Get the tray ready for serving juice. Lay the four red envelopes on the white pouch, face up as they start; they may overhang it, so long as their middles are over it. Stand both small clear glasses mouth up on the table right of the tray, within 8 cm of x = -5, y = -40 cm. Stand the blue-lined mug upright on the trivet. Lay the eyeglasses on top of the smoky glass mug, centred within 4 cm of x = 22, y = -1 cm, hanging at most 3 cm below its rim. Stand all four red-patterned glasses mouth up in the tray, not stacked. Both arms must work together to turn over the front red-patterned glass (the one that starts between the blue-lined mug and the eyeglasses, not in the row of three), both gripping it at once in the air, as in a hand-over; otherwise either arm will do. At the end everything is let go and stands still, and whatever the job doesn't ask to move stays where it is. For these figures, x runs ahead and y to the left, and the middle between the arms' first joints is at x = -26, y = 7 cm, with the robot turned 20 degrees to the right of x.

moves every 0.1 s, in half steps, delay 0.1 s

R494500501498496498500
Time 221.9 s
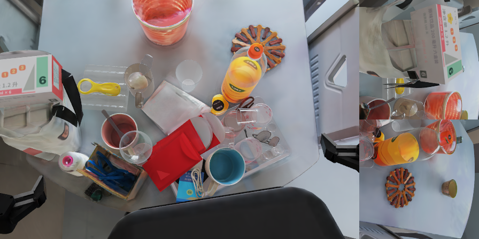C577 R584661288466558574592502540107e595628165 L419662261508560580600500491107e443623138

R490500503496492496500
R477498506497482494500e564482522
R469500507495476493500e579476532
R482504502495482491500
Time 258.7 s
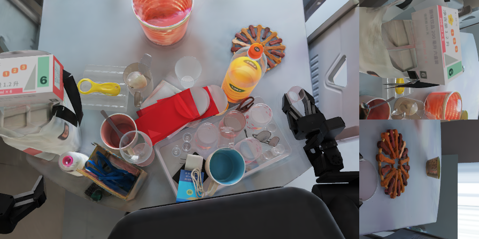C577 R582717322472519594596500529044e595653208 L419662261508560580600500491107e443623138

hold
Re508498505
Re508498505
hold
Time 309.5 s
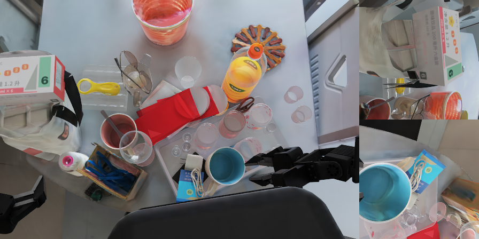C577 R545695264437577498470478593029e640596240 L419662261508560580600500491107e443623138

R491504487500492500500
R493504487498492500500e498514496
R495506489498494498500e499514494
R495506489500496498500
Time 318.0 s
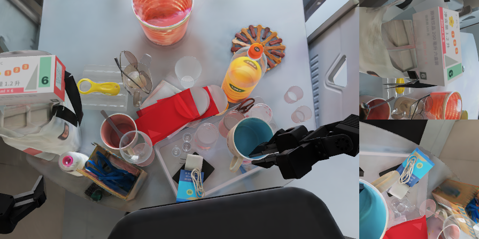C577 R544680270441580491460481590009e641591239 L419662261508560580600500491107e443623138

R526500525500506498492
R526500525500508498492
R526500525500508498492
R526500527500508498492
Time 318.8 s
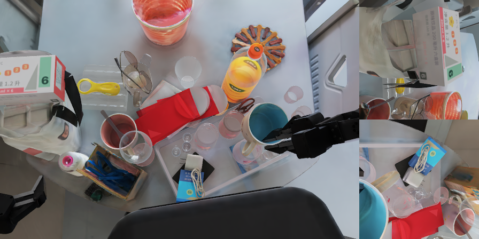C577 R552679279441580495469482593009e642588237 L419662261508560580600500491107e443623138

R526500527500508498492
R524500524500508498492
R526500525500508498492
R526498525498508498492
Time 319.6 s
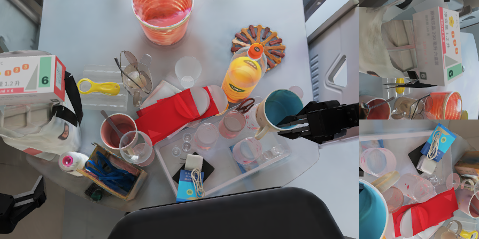C577 R560679287441581500478485596009e642586237 L419662261508560580600500491107e443623138

R521500528500508498492
R522500526500508498492
R522500526498508500492
R521500528498508500492
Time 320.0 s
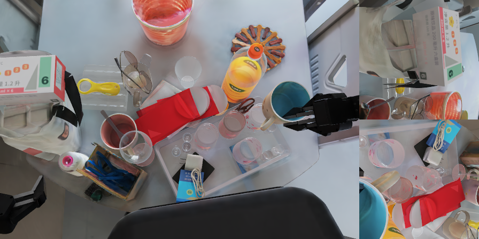C577 R564679292442581502483485597009e642586237 L419662261508560580600500491107e443623138

R518500524500506498492
R514500523500506498492
R513502527500508500492
R515502532500508500492
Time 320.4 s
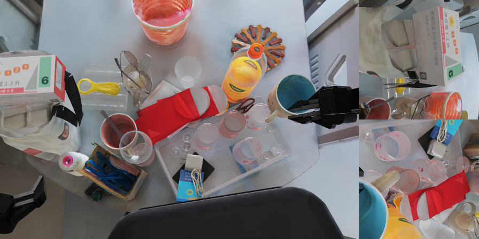C577 R567679297442581504487486598009e642586237 L419662261508560580600500491107e443623138

R515502532498508498492
R513502531498508498492
R511502533500508500492
R513502531500508500492
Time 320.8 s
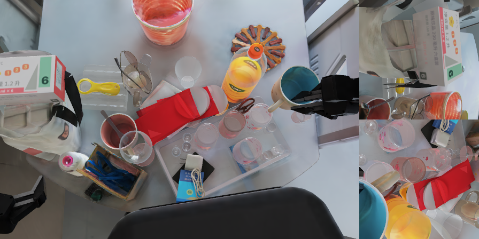C577 R569680302443582506492487599009e642588239 L419662261508560580600500491107e443623138

R513502527500506498492
R512500527500506498492
R511500529498508500492
R513502531498508500492
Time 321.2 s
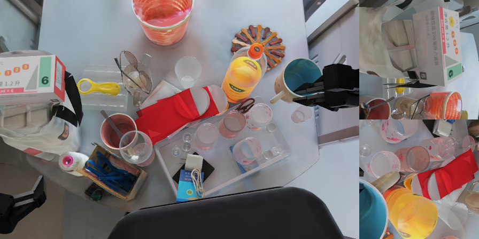C577 R571680307443582508497488599009e641590241 L419662261508560580600500491107e443623138

R513502533500508498492
R511502533500508498492
R511500531500508500492
R513502531500508500492
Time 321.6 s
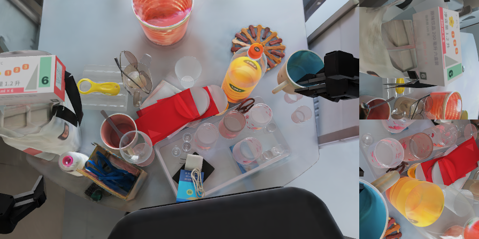C577 R573680313444582511502488599009e640592243 L419662261508560580600500491107e443623138

R513502529498506498492
R509502529498506498492
R507500533500508500492
R507502533500508500492
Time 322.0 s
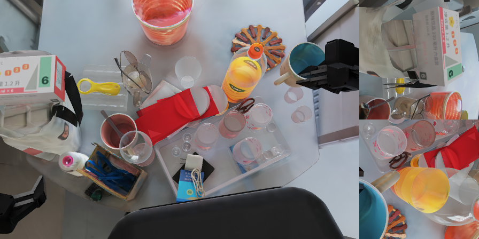C577 R574681319445583512506489599009e639594245 L419662261508560580600500491107e443623138

R507504533500508500492
R507502533500506500492e493524507
R509502533500506498492e491524507
R509508529498508500492
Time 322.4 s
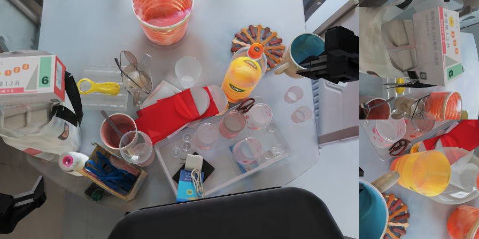C577 R575681325446583515510489599009e638597247 L419662261508560580600500491107e443623138

R506508519498506500492
R502506522
R496506526500504498492
R493508529500506498492
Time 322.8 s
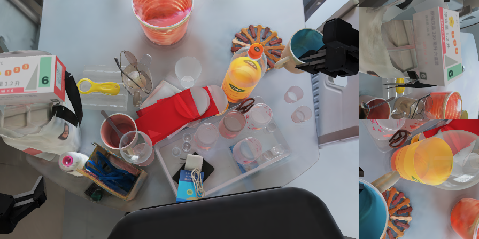C577 R575683329447583515514490599009e636600249 L419662261508560580600500491107e443623138

R493506531
R495506532500504500492
R495506532
R493506529500504500492
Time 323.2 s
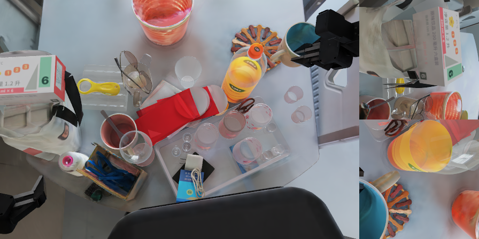C577 R573684335447583516516491598009e633604253 L419662261508560580600500491107e443623138

R498504522
R496506522500504498492
R492510525
R486510525
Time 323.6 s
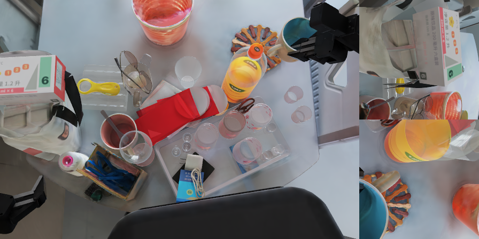C577 R571686339448584517518491598009e630607256 L419662261508560580600500491107e443623138

R488510525500504500492
R492512525
R490512525
R490512523498502500492
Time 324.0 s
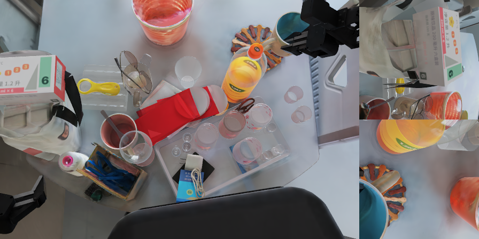C577 R568688344448584518520491598009e627610260 L419662261508560580600500491107e443623138

R490510519
R491514515500504498492
R489520513
R485522513
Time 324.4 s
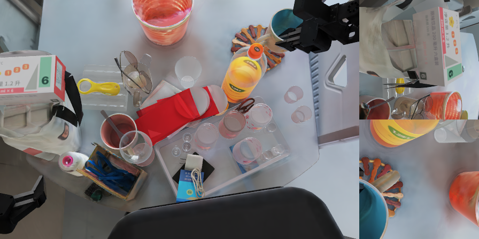C577 R565690348449584519521491597009e623613263 L419662261508560580600500491107e443623138

R487522513
R485522513e477524508
R487522513e477524508
R487520509498504502492
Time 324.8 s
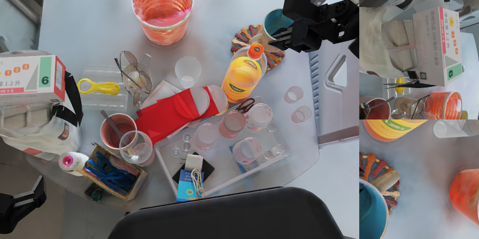C577 R562694350449584519521491597009e619616265 L419662261508560580600500491107e443623138

R491520505
R492520503
R492520501
R494520499
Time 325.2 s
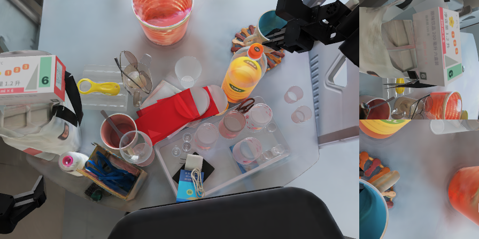C577 R559697351448583519523492597009e616619266 L419662261508560580600500491107e443623138

R496520498
R496518498
R496518498
R498516498
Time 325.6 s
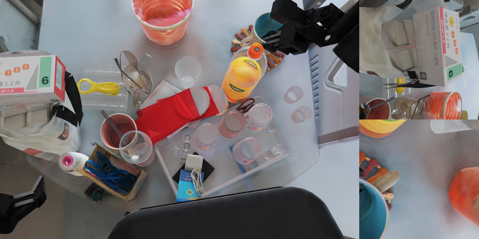C577 R557700351448583519523492597009e614621267 L419662261508560580600500491107e443623138

R500514498
R500514498
R500514498
R500514498
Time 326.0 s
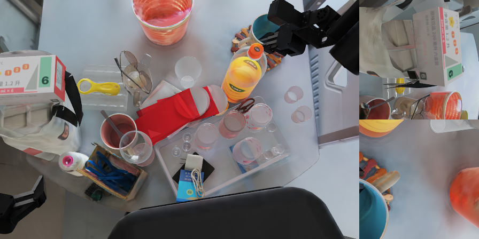C577 R556702351448583519523492597009e613622267 L419662261508560580600500491107e443623138

R502514498
R502514498
R502516498
R500514498
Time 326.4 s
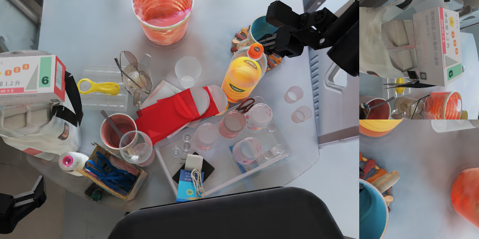C577 R556704351448583519523492597009e612623267 L419662261508560580600500491107e443623138

R502512498
R502512498
R504514496
R502512496
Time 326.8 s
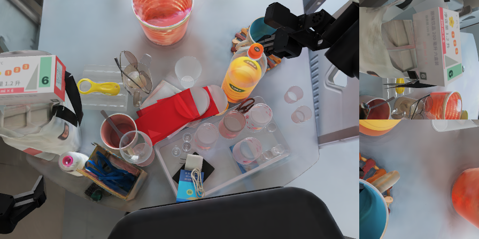C577 R555705351448583519523492597009e611623267 L419662261508560580600500491107e443623138

R504508498
R504504498
R504504498
R504504498
R504504498
R504504498
R504502500
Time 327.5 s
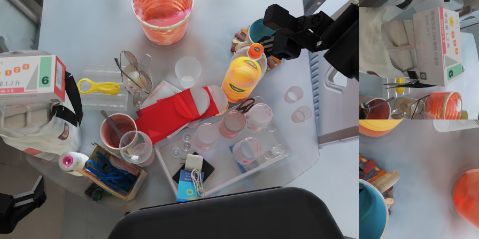C577 R555706351449584519523492597009e611624267 L419662261508560580600500491107e443623138

hold
hold
hold
hold
R500500500500500500521
